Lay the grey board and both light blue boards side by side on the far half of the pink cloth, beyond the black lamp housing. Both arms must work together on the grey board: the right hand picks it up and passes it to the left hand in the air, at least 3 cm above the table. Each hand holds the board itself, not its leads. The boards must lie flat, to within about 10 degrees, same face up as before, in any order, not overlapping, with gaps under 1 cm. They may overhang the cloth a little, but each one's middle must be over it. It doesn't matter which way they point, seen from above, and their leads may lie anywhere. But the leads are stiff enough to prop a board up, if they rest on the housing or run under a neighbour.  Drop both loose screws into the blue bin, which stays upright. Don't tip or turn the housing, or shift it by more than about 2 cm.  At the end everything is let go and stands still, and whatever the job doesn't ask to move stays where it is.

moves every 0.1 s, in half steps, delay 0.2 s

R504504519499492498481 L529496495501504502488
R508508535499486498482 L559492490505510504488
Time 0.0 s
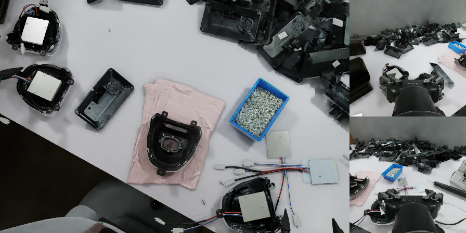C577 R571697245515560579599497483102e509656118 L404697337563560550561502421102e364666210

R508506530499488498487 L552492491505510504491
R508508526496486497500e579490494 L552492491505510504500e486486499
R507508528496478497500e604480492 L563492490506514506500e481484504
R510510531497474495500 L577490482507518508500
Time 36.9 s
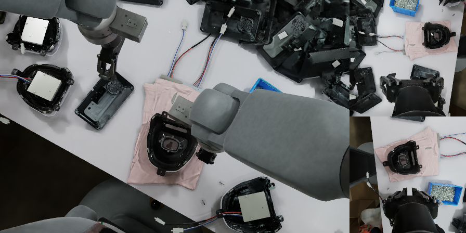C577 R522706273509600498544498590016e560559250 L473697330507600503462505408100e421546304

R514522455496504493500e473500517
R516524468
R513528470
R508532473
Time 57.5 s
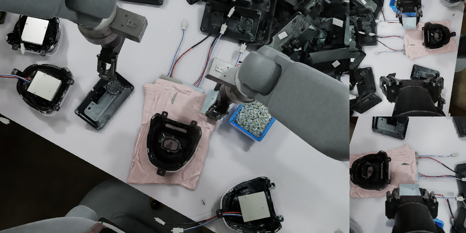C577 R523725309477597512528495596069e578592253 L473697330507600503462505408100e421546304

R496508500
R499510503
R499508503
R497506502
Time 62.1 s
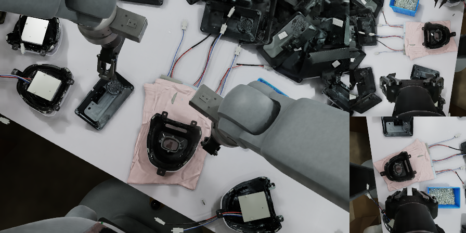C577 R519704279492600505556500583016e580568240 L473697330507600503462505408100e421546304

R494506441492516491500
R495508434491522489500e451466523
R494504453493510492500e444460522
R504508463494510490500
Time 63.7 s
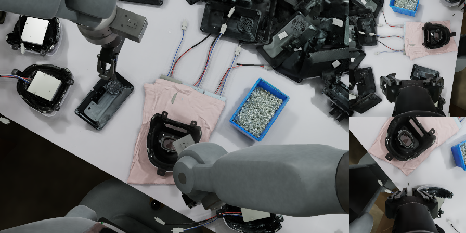C577 R516719248511598486586497551016e568575254 L473697330507600503462505408100e421546304

R503522498
R503520498e519534496
R503518498e522536494
R498516497
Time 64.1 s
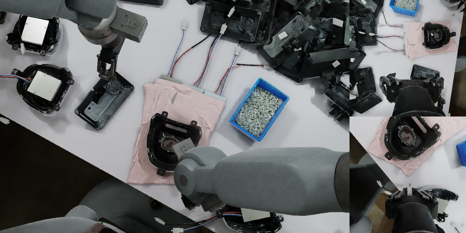C577 R516724247511598486586498551016e571581255 L473697330507600503462505408100e421546304

R500514500
R503510501
R503510501
R502510499e510518497
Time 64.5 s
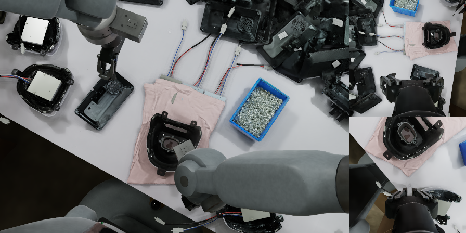C577 R516726247511598486586498551016e574586255 L473697330507600503462505408100e421546304

R502512499e511520496
R500510500
R501506502
hold
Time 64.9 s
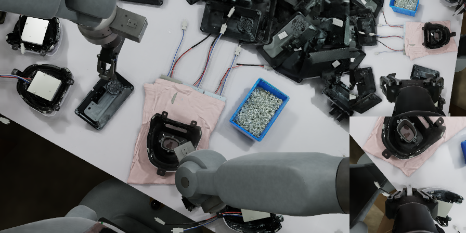C577 R516728246511598486586498551016e575589255 L473697330507600503462505408100e421546304

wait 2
R503506501
R502510499
R503512498
R503512498
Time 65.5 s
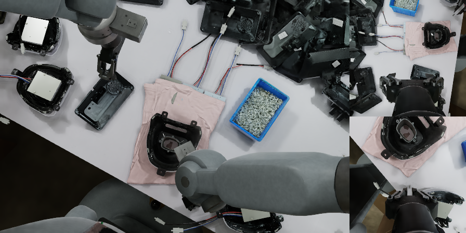C577 R516729247511598486586498551016e575590255 L473697330507600503462505408100e421546304

R502512499
R501512497
R501510497e507514496
R499508498e509512495
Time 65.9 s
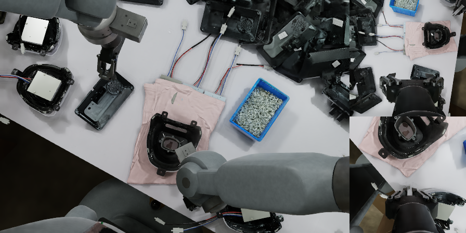C577 R517731246511598486586497551016e575592255 L473697330507600503462505408100e421546304

R500506500
R500504500
R500504500
R500500500
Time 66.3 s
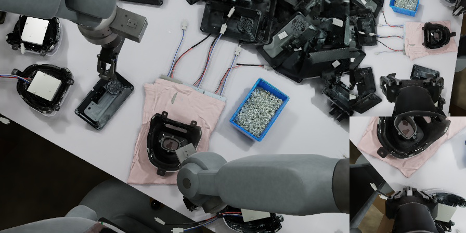C577 R517733246511598486586498551015e576594255 L473697330507600503462505408100e421546304

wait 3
R500502500500500500493
R500502500502500499493
R502502499502500499488
R501502497500500500492
hold
hold
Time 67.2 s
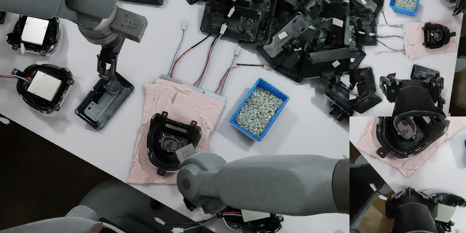C577 R517733246511598487586497551004e576594255 L473697330507600503462505408100e421546304

R498490501
R497478502
R496458509
R496446514
R501464513
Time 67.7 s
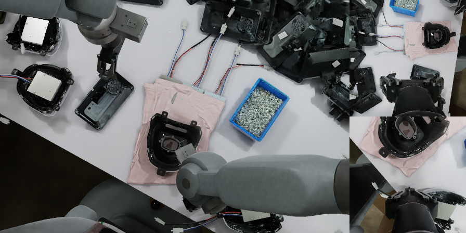C577 R517730246511598485586498550004e576592254 L473697330507600503462505408100e421546304

R503488510
R502498503
R502498503
R502498503
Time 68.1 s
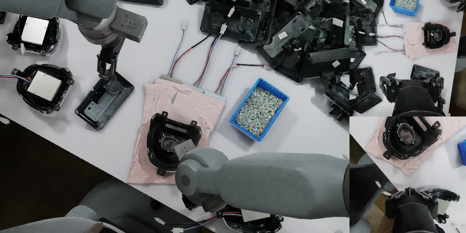C577 R516725247511598486586498551004e576587253 L473697330507600503462505408100e421546304

R502498503
hold
hold
hold
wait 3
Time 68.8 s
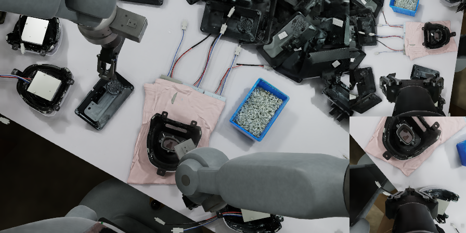C577 R516725247511598486586497551002e576586253 L473697330507600503462505408100e421546304

hold
R507466521
R515432542503500501499
R525436564513500502499
R529456559514500504499
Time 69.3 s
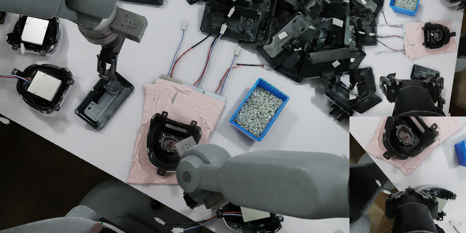C577 R518720249511598486586498551002e577583251 L473697330507600503462505408100e421546304

R530466554512502505499e501444465
R519480538508502502499e478444489
R531488542509500500499
R536492551511500503499
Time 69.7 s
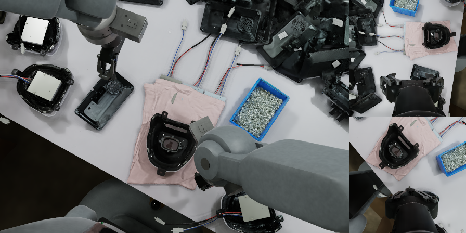C577 R522711260508599494586496551002e579572243 L473697330507600503462505408100e421546304

R539490556514504504499e501472477
R538494555515502506499e493468483
R548496560517500502499
R535500542513502502499
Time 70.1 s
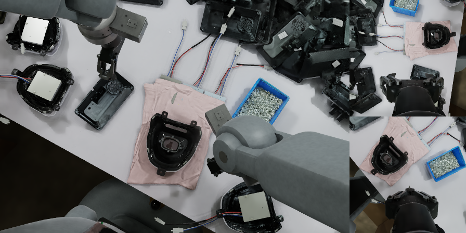C577 R528709270505600502586494551002e580568239 L473697330507600503462505408100e421546304

R530502541512502505499
R535502549516502505499e492482493
R538506552514502504499e479478507
R540504546507500501499
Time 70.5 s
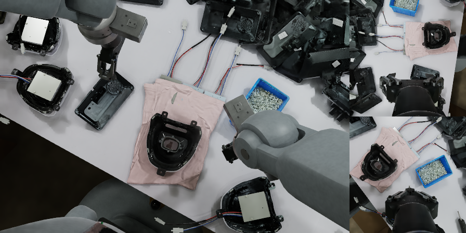C577 R535709280503599513586491550002e581566235 L473697330507600503462505408100e421546304

R536506544
R530510541
R526514534e479502528
R524516530e475500530
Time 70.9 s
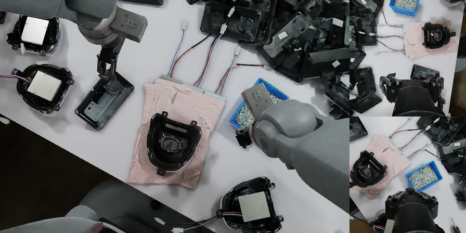C577 R542710290502598519586489549002e579564236 L473697330507600503462505408100e421546304

R525514527
R521516525
R514518520
R513518518
